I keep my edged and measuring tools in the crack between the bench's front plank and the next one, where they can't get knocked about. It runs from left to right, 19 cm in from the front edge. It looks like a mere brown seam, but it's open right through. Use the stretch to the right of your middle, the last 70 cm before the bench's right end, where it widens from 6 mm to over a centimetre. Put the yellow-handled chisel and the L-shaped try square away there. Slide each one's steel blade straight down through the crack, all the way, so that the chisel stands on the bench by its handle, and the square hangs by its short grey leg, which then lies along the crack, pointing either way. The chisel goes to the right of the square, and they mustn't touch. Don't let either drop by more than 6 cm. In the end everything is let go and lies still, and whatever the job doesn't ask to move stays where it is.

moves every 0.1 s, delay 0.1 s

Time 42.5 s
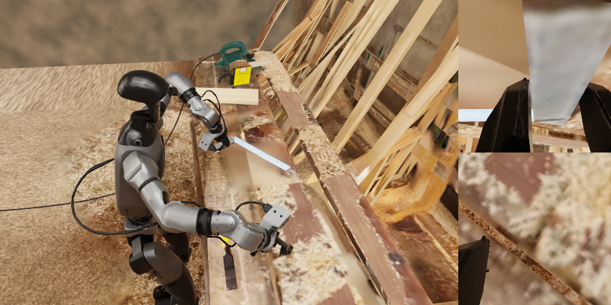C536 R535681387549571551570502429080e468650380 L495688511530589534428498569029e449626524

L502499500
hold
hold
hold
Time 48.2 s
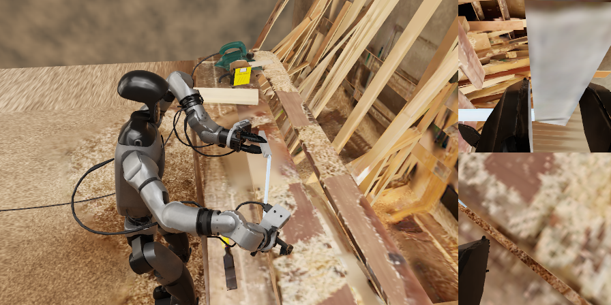C536 R535681387549571551570502429080e468650380 L526637437592502462502400501029e459608482

L500502502
hold
hold
hold
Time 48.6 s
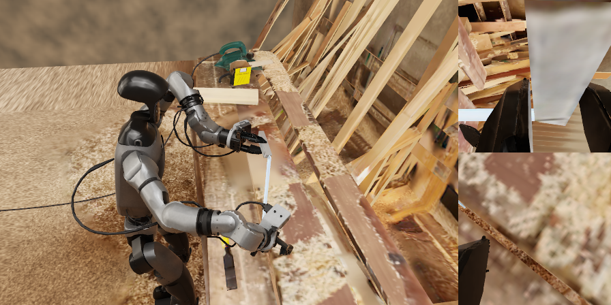C536 R535681387549571551570502429080e468650380 L526638438593503462503400500029e459608482

hold
L500502500
L501503500
L501504500
L501506500
L501507500
L501507500e500501494
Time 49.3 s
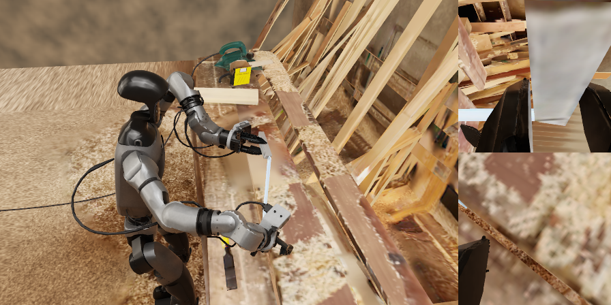C536 R535681387549571551570502429080e468650380 L526639438593502462503400500029e460608482

L500507500e499500493
L501506501
L501505501
L501505501
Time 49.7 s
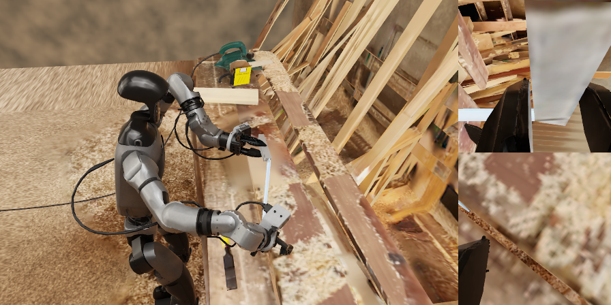C536 R535681387549571551570502429080e468650380 L526641438593502462503400500029e460608480

L500507501
L500507501
L500508501
L501507501
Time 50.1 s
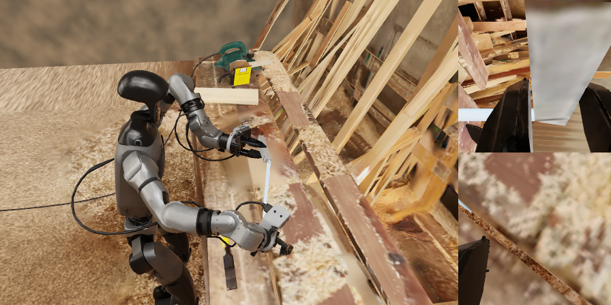C536 R535681387549571551570502429080e468650380 L526642437593502462502400501029e460609480

L501505501
L501503501
L501503500
L500503500
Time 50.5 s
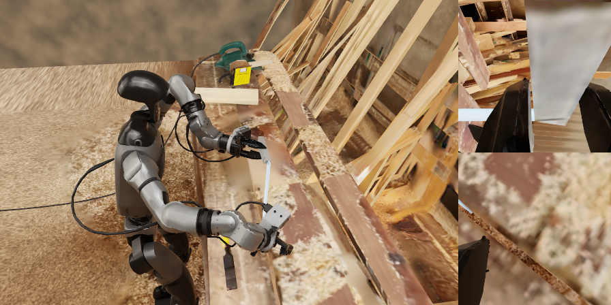C536 R535681387549571551570502429080e468650380 L526643438593502462503400501029e461609480

L501501501
L501500501
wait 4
L500504500
L500508500
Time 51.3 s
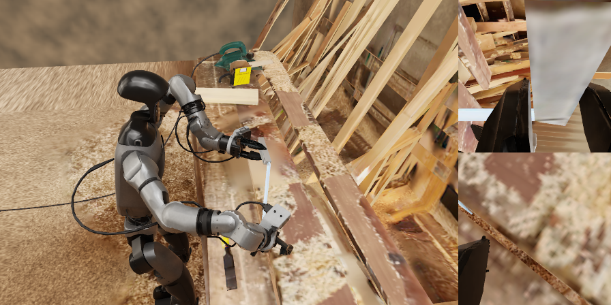C536 R535681387549571551570502429080e468650380 L526644438593503462503400500029e461610479

L500512500
L499515499
L499516499
L499516499
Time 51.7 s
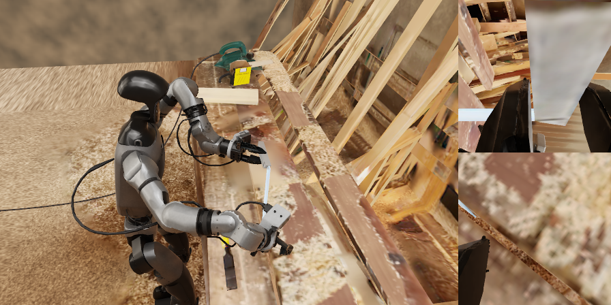C536 R535681387549571551570502429080e468650380 L526648438593503462503400501029e463612479

L500511500
L500511500
L499513500
L499516499
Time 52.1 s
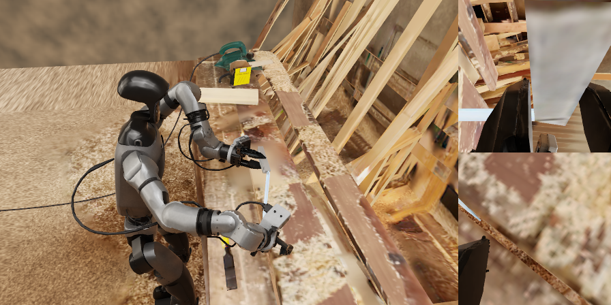C536 R535681387549571551570502429080e468650380 L526653438593503463503400501029e466615478

L499515499
L500514499
L499514499
L499514498
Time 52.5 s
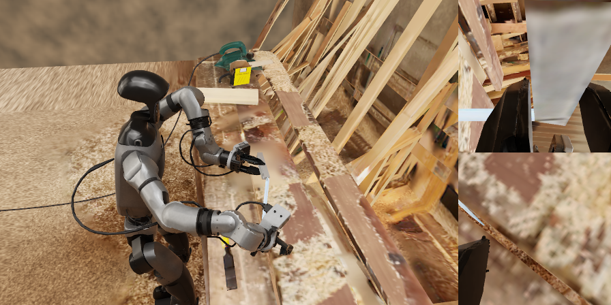C536 R535681387549571551570502429080e468650380 L526659438593503463504400501029e468619477

L499514498
L499515498
L499515498
L499514498
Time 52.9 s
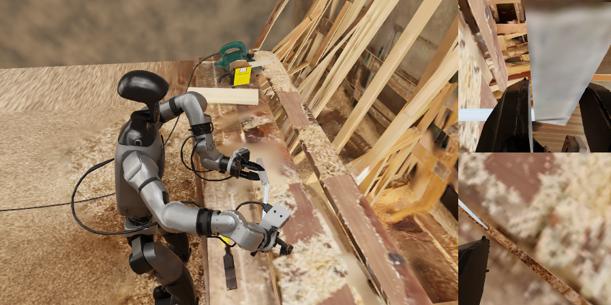C536 R535681387549571551570502429080e468650380 L526666438593503463504400501029e471624475

L499514498
L499514498
L498515498
L498515498
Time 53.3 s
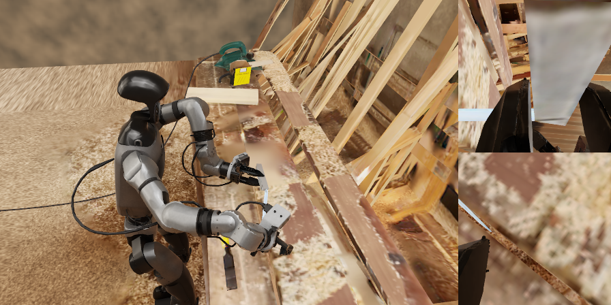C536 R535681387549571551570502429080e468650380 L526671438593503463504400501029e472628475

L499515498
L499515498
L499514498
L498513498
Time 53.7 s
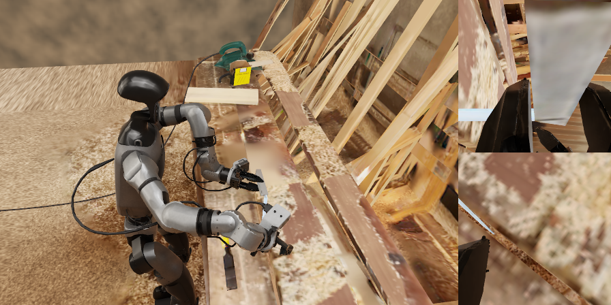C536 R535681387549571551570502429080e468650380 L526677438593503463504400501029e474634474

L498512498
L498512497
L498511497
L499510497
